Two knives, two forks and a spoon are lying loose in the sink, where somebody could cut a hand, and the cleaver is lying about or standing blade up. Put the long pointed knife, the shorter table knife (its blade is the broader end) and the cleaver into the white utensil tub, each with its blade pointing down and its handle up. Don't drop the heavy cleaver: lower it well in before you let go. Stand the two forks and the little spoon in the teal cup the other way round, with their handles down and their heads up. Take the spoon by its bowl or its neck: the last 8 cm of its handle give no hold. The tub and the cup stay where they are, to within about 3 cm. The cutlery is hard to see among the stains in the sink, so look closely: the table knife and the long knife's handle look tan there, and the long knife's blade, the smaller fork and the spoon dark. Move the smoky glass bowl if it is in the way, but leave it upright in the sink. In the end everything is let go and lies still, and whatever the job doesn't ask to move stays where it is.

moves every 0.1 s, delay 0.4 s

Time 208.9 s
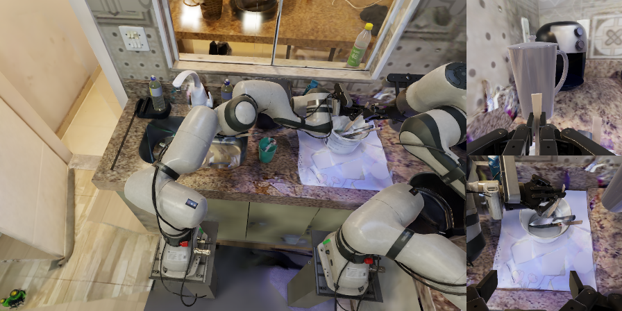C555 R623671411503589545600500493089e655643271 L646713469597519516515505401011e496659402

L502516510498497498490
L502514510498497498490
L502515510498497499490
L501516509498496499490
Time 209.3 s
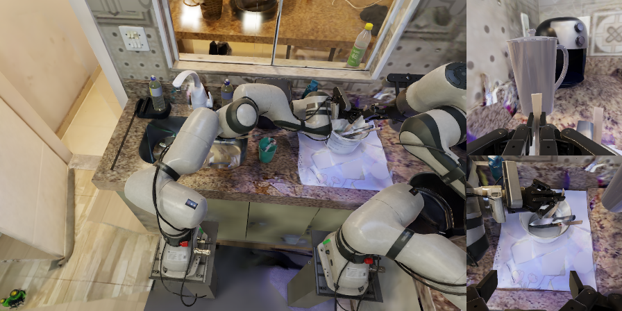C555 R623671411503589545600500493089e655643271 L646718470597519516515505401011e497662403

L501514509498497499490
L501512508498497499518
L501509509497497499518
L501508509498497499517
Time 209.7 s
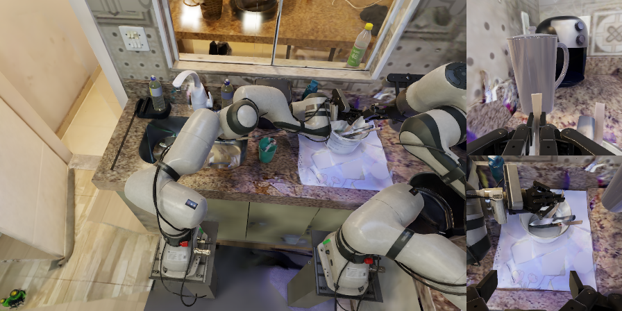C555 R623671411503589545600500493089e655643271 L646720470597518516515505401011e497664403

L501508509498497499507
L501509508498497499500
L501509507498497500500
L501507505498498500500
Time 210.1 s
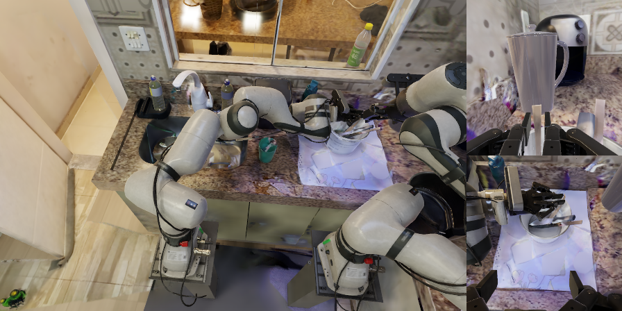C555 R623671411503589545600500493089e655643271 L646721470597518516515505401025e498665403

L501503503
L500500502
L500498501
L499498500
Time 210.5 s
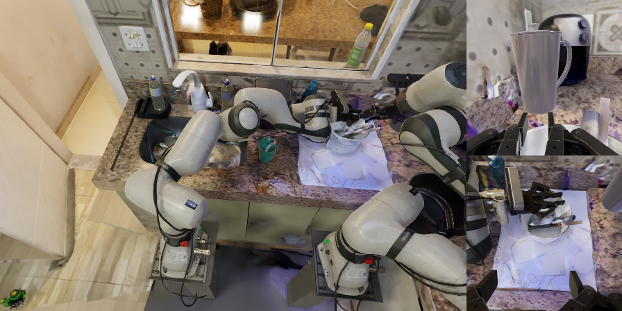C555 R623671411503589545600500493089e655643271 L646723471597517518517504402029e499667402

hold
hold
hold
hold
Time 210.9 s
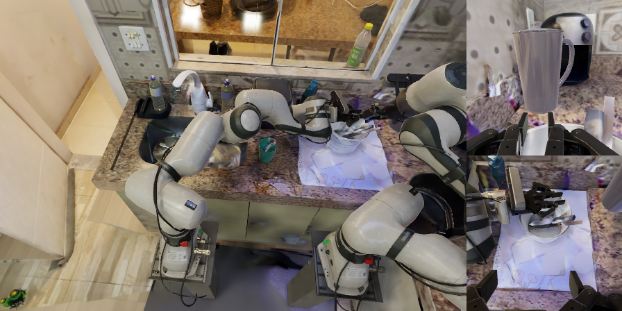C555 R623671411503589545600500493089e655643271 L647724472597517518518504402029e499668401

hold
hold
hold
hold
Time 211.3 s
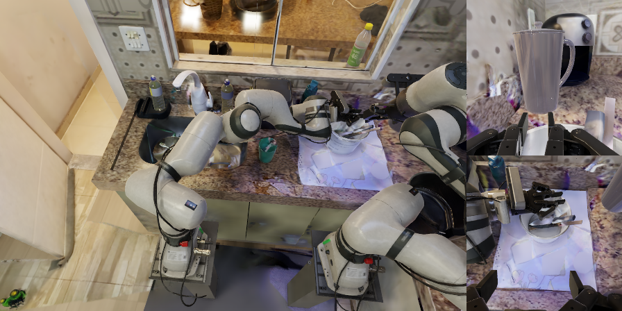C555 R623671411503589545600500493089e655643271 L647723472597517518518503402029e499667401

hold
hold
hold
hold
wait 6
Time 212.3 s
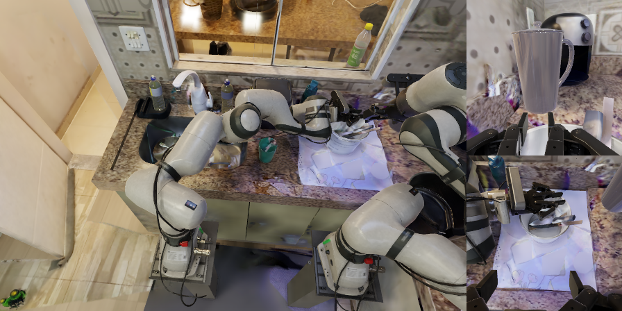C555 R623671411503589545600500493089e655643271 L647723472597517518518503402029e499667402

hold
hold
hold
hold
L488493498
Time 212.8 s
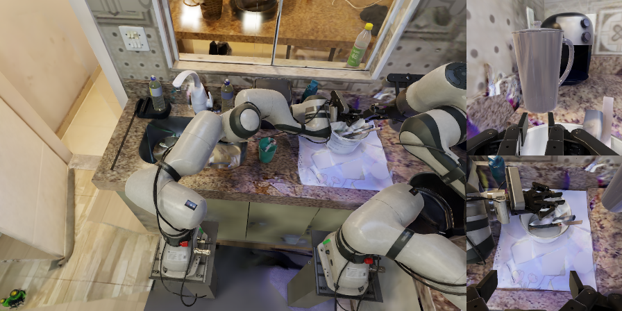C555 R623671411503589545600500493089e655643271 L646723472597518518518503402029e499666402

L476488496
L462472495
L453457494500500500500
L450456496495501501500
L450460496490502501500
L453470496486502502500
L455478497481503502500e464453498
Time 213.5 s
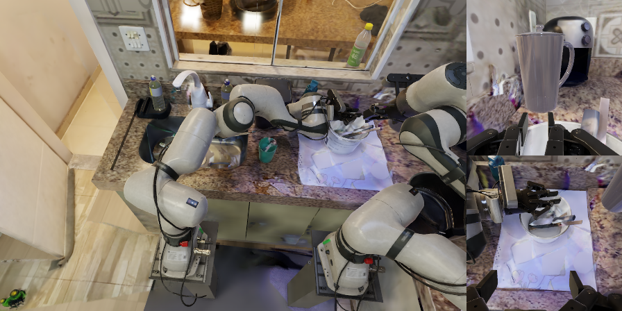C555 R623671411503589545600500493089e655643271 L639718472597516519519501402029e491660406

L457481497478504502500e468455494
L456482497477505502514
L455483497476505503514
L454482495477504504511
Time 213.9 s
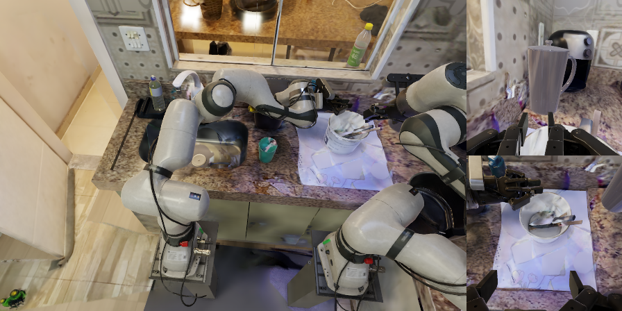C555 R623671411503589545600500493089e655643271 L625708474597519517519488403029e477648409

L454482492477504505500
L455481488478503505500
L455481485479503506500
L455482482480502507500
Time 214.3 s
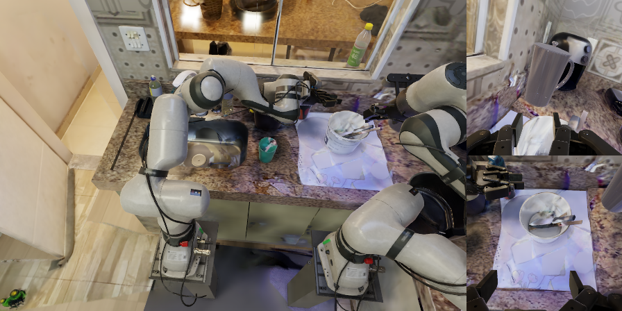C555 R623671411503589545600500493089e655643271 L613705476597522511518468407042e469639408

L454482480481502508500
L460484480483502508500
L460486479484501508500
L460489478484501509500
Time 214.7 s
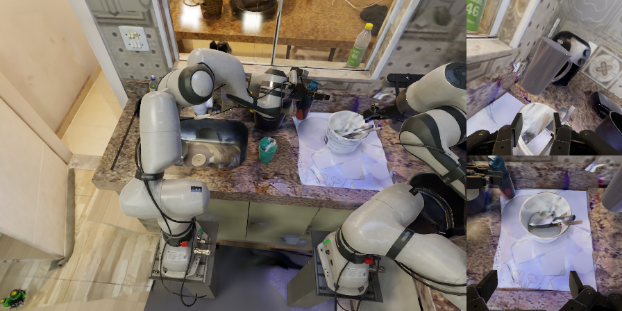C555 R623671411503589545600500493089e655643271 L597701476596528504519445419043e461627403

L464491478485501508500
L462494477485500509500
L461497477485500510500
L465498478487500510500
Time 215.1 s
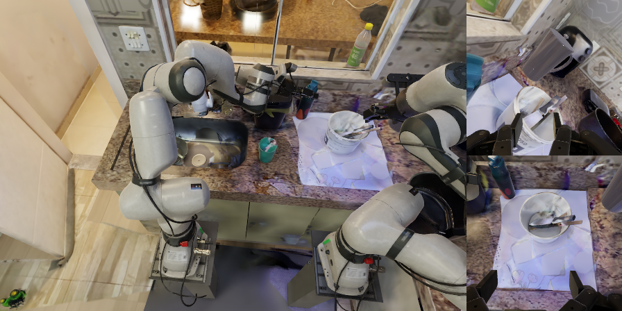C555 R623671411503589545600500493089e655643271 L585699473594534500524434429043e456618397

L465502478487500510500
L465504479487499511500
L467506479487499510500
L467509481488499510500
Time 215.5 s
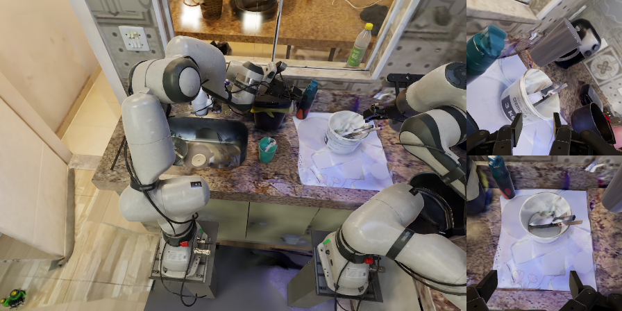C555 R623671411503589545600500493089e655643271 L572700469591542496532425443043e453611390

L467512483488499510500
L468514484488499510500
L469517486488499511500
L470519488488499511500
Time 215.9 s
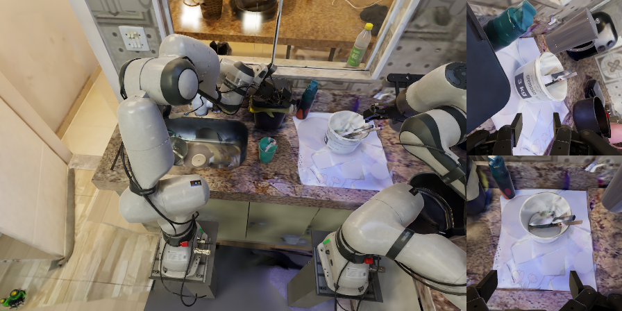C555 R623671411503589545600500493089e655643271 L558705464585551493544421459043e452606383

L472519489489499510500
L473520491489499510500
L473522492490499510500
L474522492490500510500
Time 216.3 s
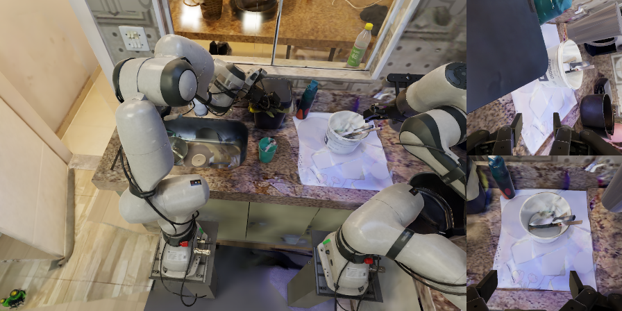C555 R623671411503589545600500493089e655643271 L547711462580559490554421471043e451604381

L476524493490500510500
L477526494490500510500
L480528495491500510500
L482531496491500510500
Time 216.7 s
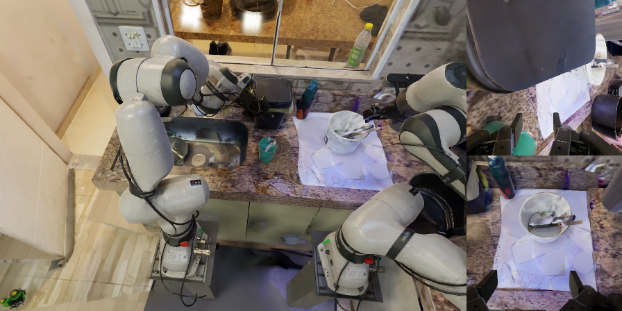C555 R623671411503589545600500493089e655643271 L533721460573567486566426486043e450604381

L483533496491500510500
L484534497491500510500
L485536497491501511500
L486538498491501511500
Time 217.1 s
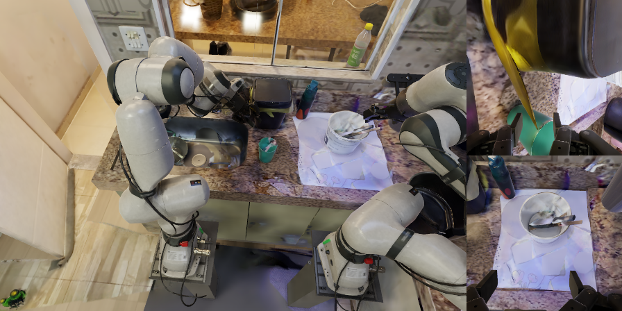C555 R623671411503589545600500493089e655643271 L523728458566573483574432497043e449605382

L488538500491501511500
L490539502491501511500
L492541503492501512500
L493542504492501512500
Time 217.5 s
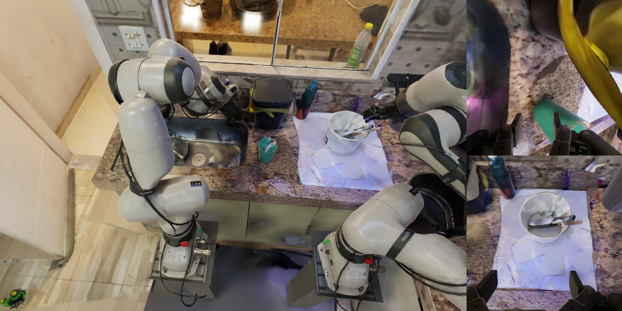C555 R623671411503589545600500493089e655643271 L512739456558578477581442508043e448607385

L495545503492502512500
L496547503492502512500
L497548503492502512500
L497549502492502512500
